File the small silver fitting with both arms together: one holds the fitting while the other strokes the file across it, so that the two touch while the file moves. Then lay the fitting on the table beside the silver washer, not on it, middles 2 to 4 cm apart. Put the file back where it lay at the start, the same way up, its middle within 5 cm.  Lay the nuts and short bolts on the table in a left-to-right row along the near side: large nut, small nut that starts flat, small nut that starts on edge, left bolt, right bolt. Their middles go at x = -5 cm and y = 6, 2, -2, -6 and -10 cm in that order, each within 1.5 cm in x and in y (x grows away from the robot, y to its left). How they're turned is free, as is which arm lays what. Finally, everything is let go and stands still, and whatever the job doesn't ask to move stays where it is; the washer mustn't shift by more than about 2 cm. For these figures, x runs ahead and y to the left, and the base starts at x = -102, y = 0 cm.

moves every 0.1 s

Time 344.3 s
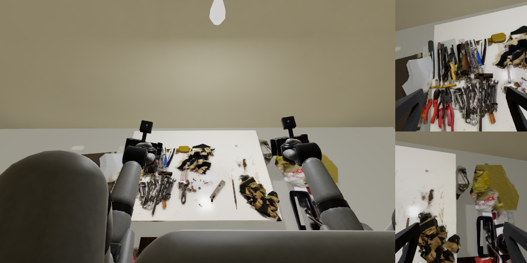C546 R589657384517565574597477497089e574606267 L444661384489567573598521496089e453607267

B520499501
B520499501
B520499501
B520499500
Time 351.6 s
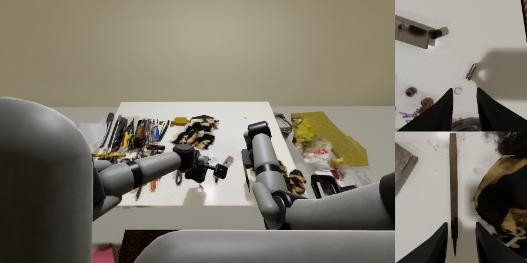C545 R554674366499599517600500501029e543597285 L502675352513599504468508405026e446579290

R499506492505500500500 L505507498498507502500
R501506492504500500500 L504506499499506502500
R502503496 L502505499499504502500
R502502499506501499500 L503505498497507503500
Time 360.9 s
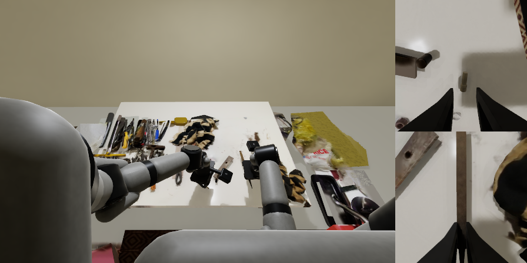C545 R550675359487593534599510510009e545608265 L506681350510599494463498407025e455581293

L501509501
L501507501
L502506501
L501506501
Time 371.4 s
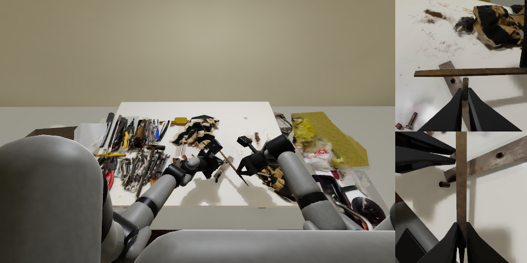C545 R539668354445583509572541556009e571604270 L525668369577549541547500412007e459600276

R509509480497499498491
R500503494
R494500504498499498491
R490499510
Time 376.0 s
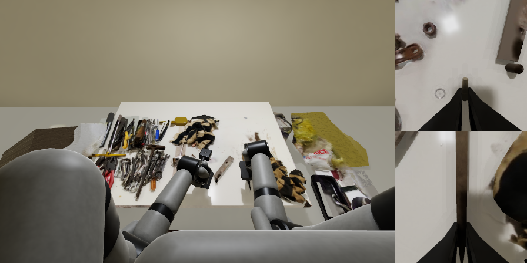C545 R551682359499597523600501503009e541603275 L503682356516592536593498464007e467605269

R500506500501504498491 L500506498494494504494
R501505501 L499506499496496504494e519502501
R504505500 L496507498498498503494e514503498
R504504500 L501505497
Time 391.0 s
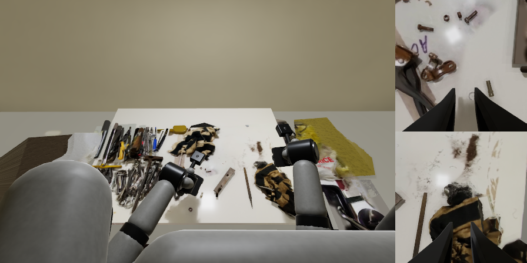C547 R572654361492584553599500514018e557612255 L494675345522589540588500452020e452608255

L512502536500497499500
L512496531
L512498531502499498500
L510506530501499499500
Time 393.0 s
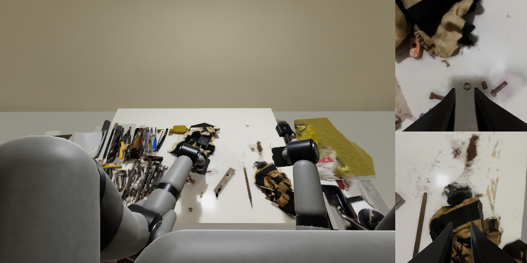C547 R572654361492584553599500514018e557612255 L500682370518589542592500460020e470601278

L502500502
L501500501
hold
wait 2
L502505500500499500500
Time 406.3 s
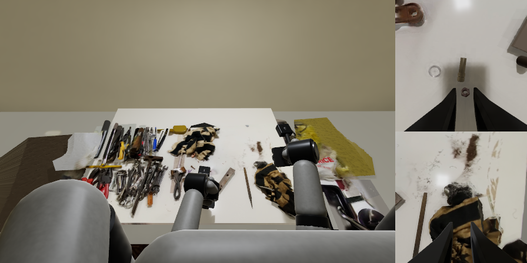C547 R572654361492584553599500514018e557612255 L501686332503597525599501485013e480613249

L499501499500500500481
L500501500500500500492
L501501500500500500493
L501501500500500500493
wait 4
L500498495
L499495490
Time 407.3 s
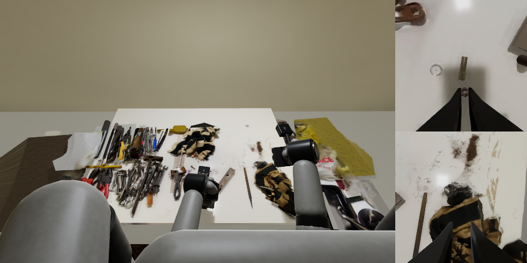C547 R572654361492584553599500514018e557612255 L501685331503597525599500485008e480614248

Re500501500 L499498490e496502492
L499502486
L499502484
L500503485
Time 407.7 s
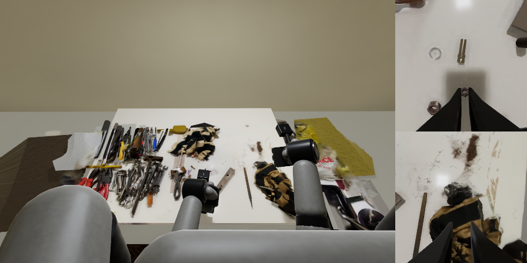C547 R572654361492584553599500514018e557612255 L500685326503597525599501485008e479614244

L500504489
L500503495
L501502499
L501501499500500500514
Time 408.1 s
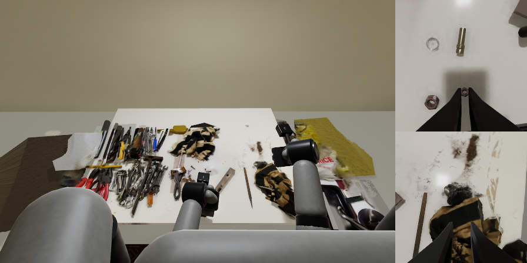C547 R572654361492584553599500514018e557612255 L500686325503597525599501485008e478614242

L501500500500500500514
L501500499500500500512
hold
hold
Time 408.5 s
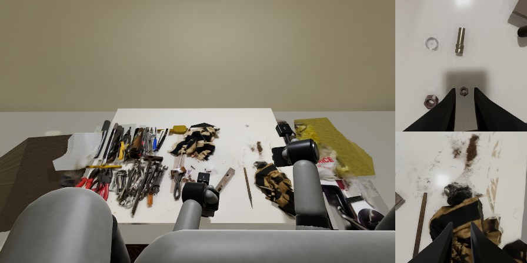C547 R572654361492584553599500514018e557612255 L500686325503597525599501485020e478614242

hold
hold
L500497499
L500492500
L500486501505503499500
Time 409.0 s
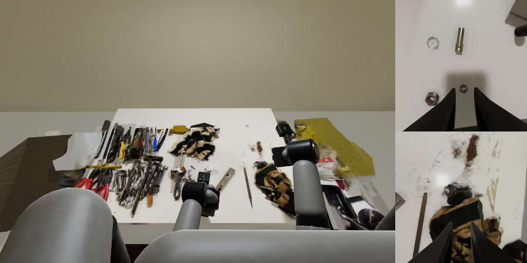C547 R572654361492584553599500514018e557612255 L500684325503596526599501484020e478614241

L500482501510506498500
L499491498506505499500e493501484
L500500496e503501493
L501501499
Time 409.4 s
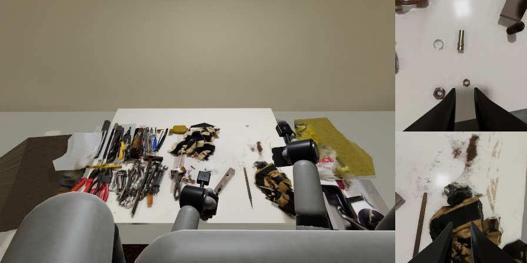C547 R572654361492584553599500514018e557612255 L499680324504594533598503479020e475614236

L502500501
L502500501
L502500501
hold
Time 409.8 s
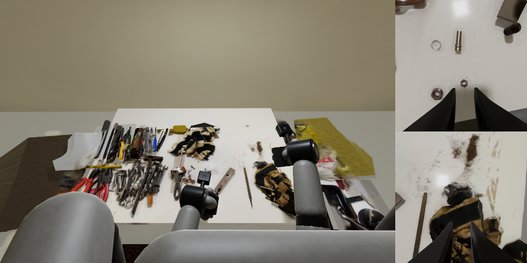C547 R572654361492584553599500514018e557612255 L500680324505594532598502479020e475614236

hold
hold
hold
L498494512501505499516
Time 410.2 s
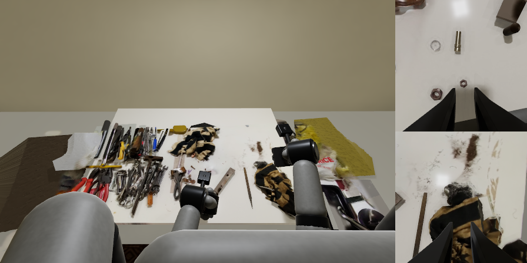C547 R572654361492584553599500514018e557612255 L501680324506595532598501478023e474614238

L496486523502510499516
L492484536504510500510
L493489538503508500500e485496532
L495493536502508499500e487494533
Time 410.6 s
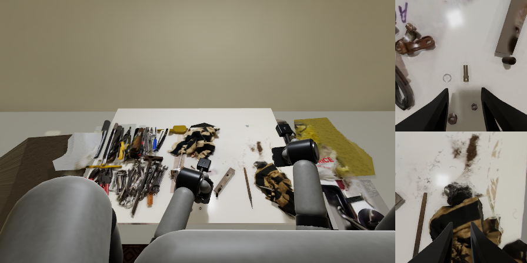C547 R572654361492584553599500514018e557612255 L499675337513593534594499467035e468613248

L493495528502505500500
L492496530502505501500
L493500534502507500500
L491500539502508500500
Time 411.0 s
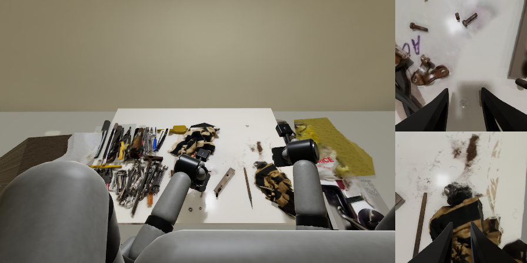C547 R572654361492584553599500514018e557612255 L497675348516593534591500458035e464610259

L493496532503505500500
L493500530503505500500
L494507529502506499500
L493507529501506500500
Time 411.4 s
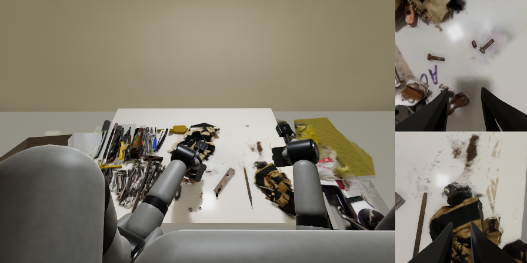C547 R572654361492584553599500514018e557612255 L495677359519592534587500451035e462605269

L494501528502505500500
L496500522502503500500
L499502516502503500500
L499505513502504500500
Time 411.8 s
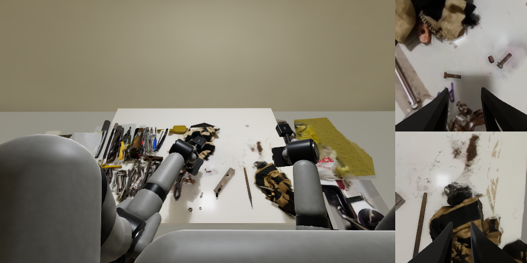C547 R572654361492584553599500514018e557612255 L493679366521592534585501447035e462601276

L498505510502504500500
L498504509502503500500
L499503509502503499500
L499503508501503499500
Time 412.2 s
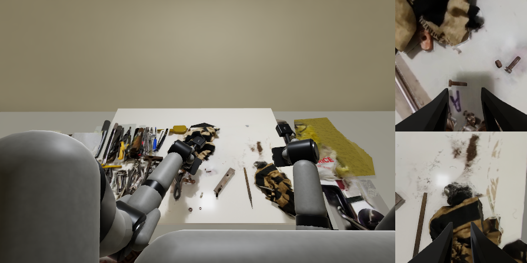C547 R572654361492584553599500514018e557612255 L493681368523591534582501443035e462599279

L499503508501503500500
L499502509
L500500506
L499498504
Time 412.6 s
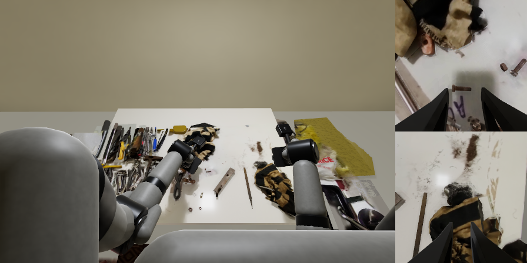C547 R572654361492584553599500514018e557612255 L493682370523591534581501442035e462598281

L499498503
L499499502
L499500502
L499500502
L499499503
L499499502
hold
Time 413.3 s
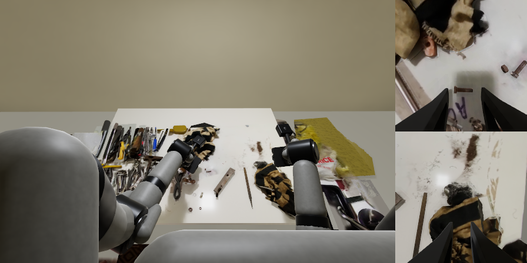C547 R572654361492584553599500514018e557612255 L493682371523591535581501441035e462598281

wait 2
L499504500500502500500
L498507501
L497508500500502500500
L499507500500502500500
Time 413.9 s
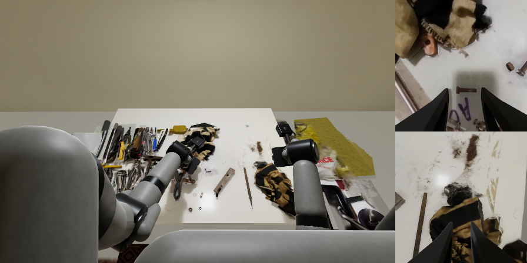C547 R572654361492584553599500514018e557612255 L491684371525591534580501439035e462597282

L501506500
L501504500
L501504500
L501503500
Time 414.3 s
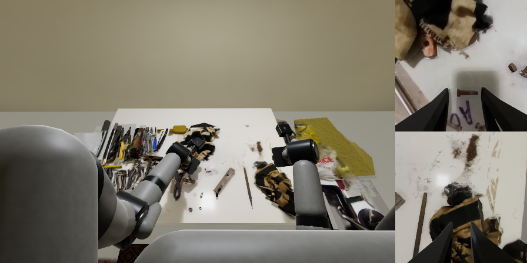C547 R572654361492584553599500514018e557612255 L492685371525591534579502439035e463597282

L500503499
L500503498
L500504498
L500504498
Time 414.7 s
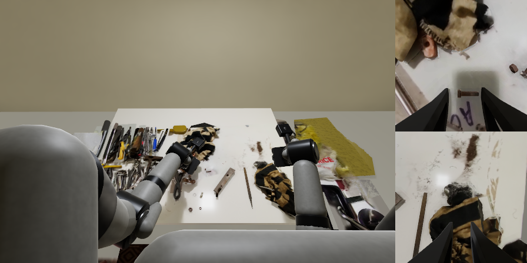C547 R572654361492584553599500514018e557612255 L492685372525590535579502439035e463597283

L500504498
L500503498
L500503497
L500502498
hold
L500502499
L500503499
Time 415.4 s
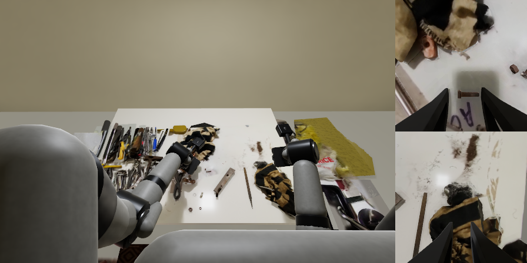C547 R572654361492584553599500514018e557612255 L492685372525590535579502439035e463597283

L500503500
L500502499
L500502499
hold
hold
hold
hold
hold
L500502499
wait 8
L500501498
L500501496
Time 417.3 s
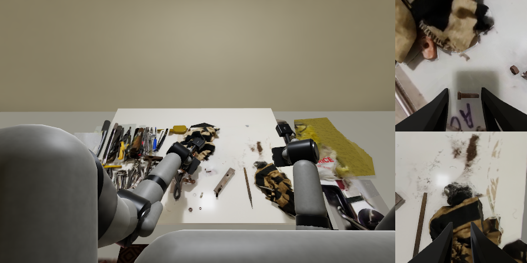C547 R572654361492584553599500514018e557612255 L492686372525590535579502439035e464597283

L501500497500501500465
L499499500500500500464
L499499501500500500478
L499499501500500500479
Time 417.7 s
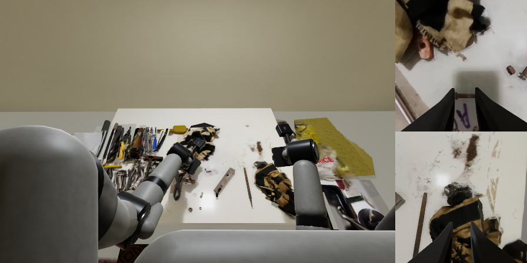C547 R572654361492584553599500514018e557612255 L492686371525590535579502439022e464597282

L499499501500500500479
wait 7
L500495500
L500491500
L500493501
L502498501
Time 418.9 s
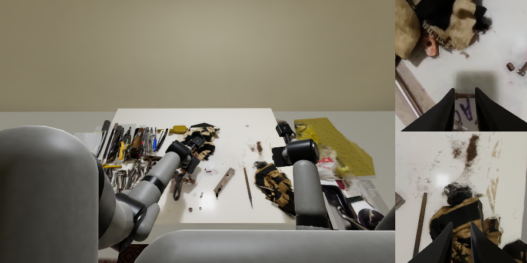C547 R572654361492584553599500514018e557612255 L491683371525591534579502439022e462597281

L502501500
L503501500
L503500501
L503500501
L503500501
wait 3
L504497493
L509493485
L515492475
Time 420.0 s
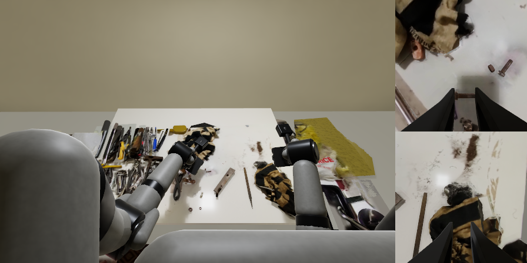C547 R572654361492584553599500514018e557612255 L496681368527590534578501438022e461599278

L512495470
L514496467
L508499478
L508500479
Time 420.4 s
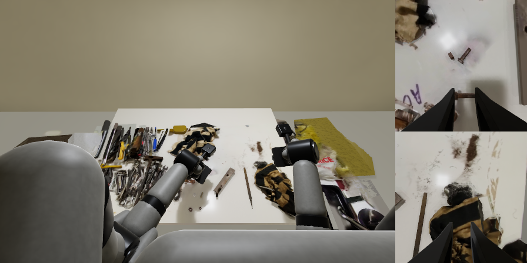C547 R572654361492584553599500514018e557612255 L502679357527590534578500438022e459604269

L511498475
L517497469
L513501476
L509502477
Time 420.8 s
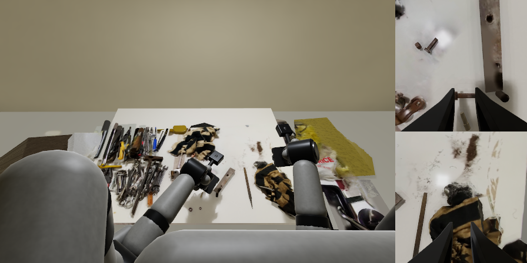C547 R572654361492584553599500514018e557612255 L509678347527590534578500438022e459607262

L512501474500500502490
L517500469
L511503476
L508506479
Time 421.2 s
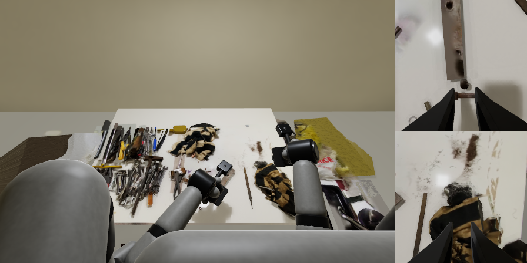C547 R572654361492584553599500514018e557612255 L516678336527590533578499437022e461610255

L510506477
L512506477
L512513477
L506514486
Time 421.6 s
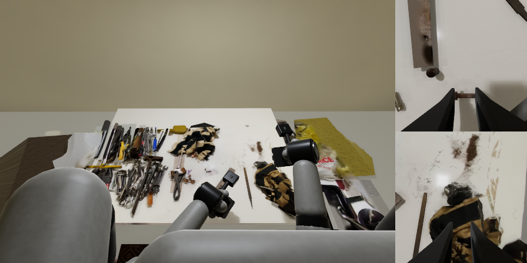C547 R572654361492584553599500514018e557612255 L520681327527591532578500437022e463611249

L503510492
L501509497
L500508502
L499507503
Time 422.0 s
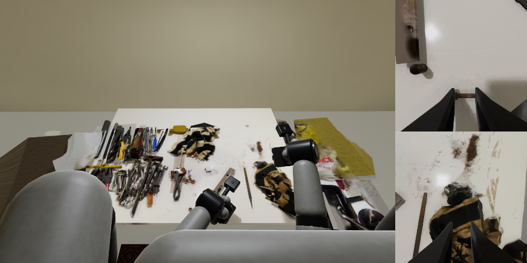C547 R572654361492584553599500514018e557612255 L521685325527591532578500437022e464612248

L498504503
L498501503502500501514
L497501502501500502510
L496501502501500502509
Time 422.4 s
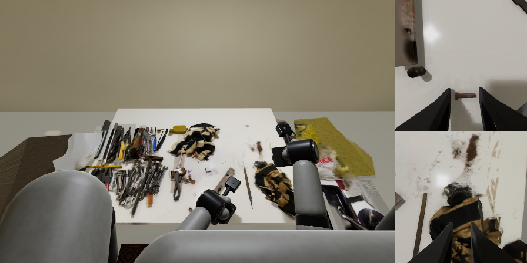C547 R572654361492584553599500514018e557612255 L522686325527590533578500437031e464612248

L496501502
L496501502
L497501502
L497496502
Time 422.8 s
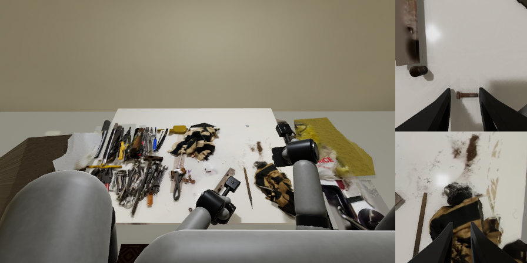C547 R572654361492584553599500514018e557612255 L521686326526591533578501437031e464612248

L499492501
L501485502
L503482502
L502488501
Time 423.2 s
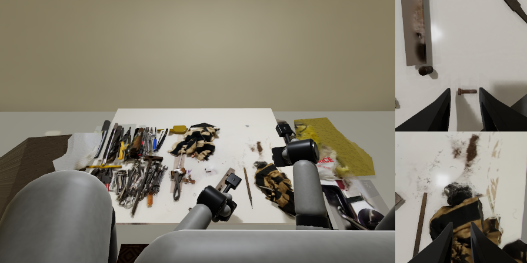C547 R572654361492584553599500514018e557612255 L522681326525591534578501438031e464612248

L501496501
hold
hold
L498493508500507499488
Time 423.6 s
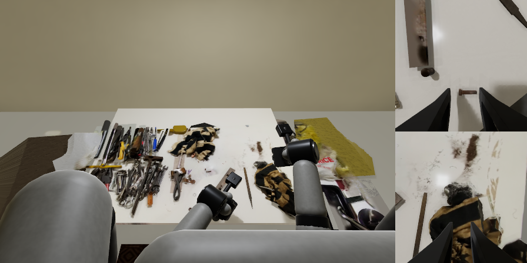C547 R572654361492584553599500514018e557612255 L522680327526591534577502436028e463611249

L496486517500514499488
L491486530501515499493
L489489536501513499500
L490493535500512499500
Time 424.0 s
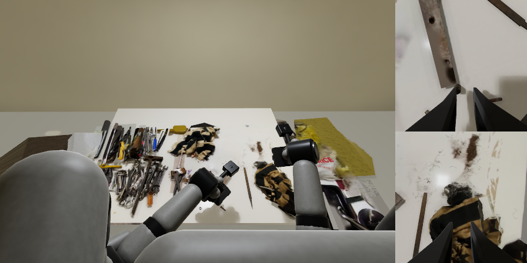C547 R572654361492584553599500514018e557612255 L518675338532590529564502423018e455606261

L495495522500507499500
L497497523500508499500
L496502525499511498500
L491500536500512499500
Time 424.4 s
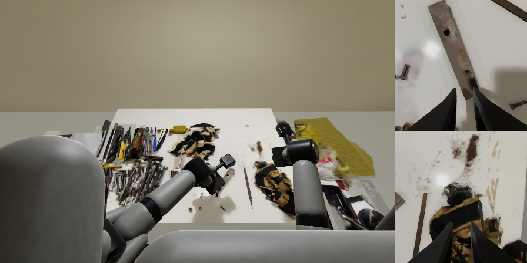C547 R572654361492584553599500514018e557612255 L516676347537590524553500415018e453600271

L494495529501507499500
L495500525501506499500
L501504523500509498500
L497507523499509499500
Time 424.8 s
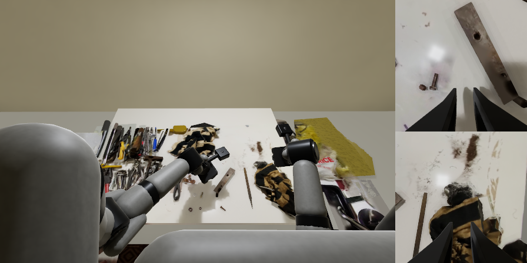C547 R572654361492584553599500514018e557612255 L512678357539590520545501411018e454595279

L499501522501507499500
L501499519501506499500
L503503511500506499500
L502505508500506499500
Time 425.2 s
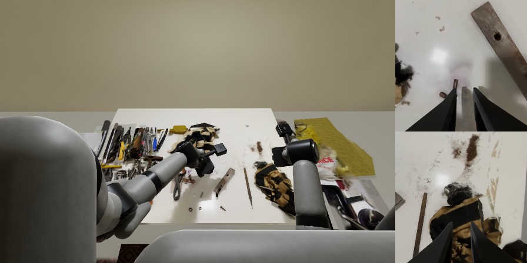C547 R572654361492584553599500514018e557612255 L511680363541590518538502407018e457592285

L502504507500506498500
L502503506500506498500
L502502506500506499500
L503503505500505499500
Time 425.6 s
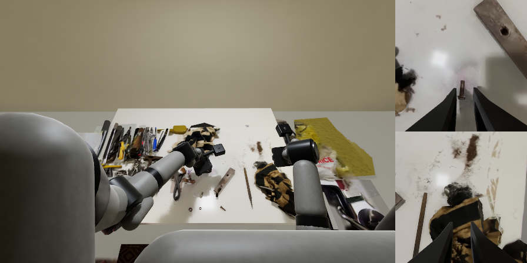C547 R572654361492584553599500514018e557612255 L510682365543589516531502405018e460591287

L504503506500505499500
L504501503499504499500
L504498501
L504497501
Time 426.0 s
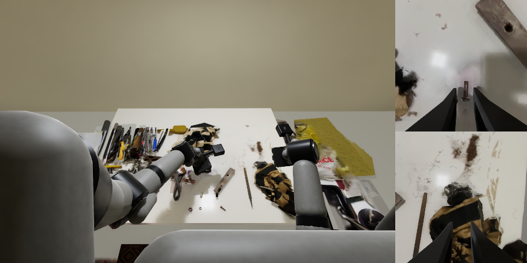C547 R572654361492584553599500514018e557612255 L509683366543589514528501404018e462590289

L504498501
L505498500
L504498500
L502499500
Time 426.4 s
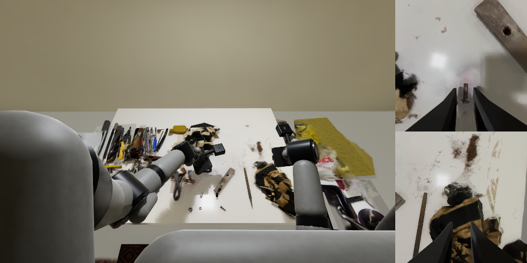C547 R572654361492584553599500514018e557612255 L510683366544589513528501404018e462589289

hold
hold
L500503500
L499507500
L499509499
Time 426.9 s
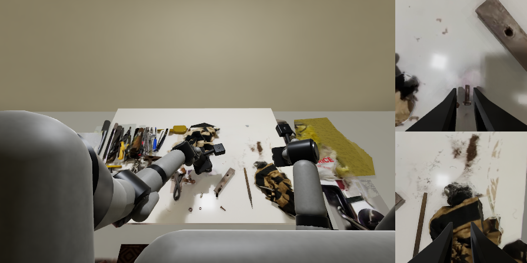C547 R572654361492584553599500514018e557612255 L510684367544589513527501404018e463589290

L499508499
L501506500
L501505499
L500504499
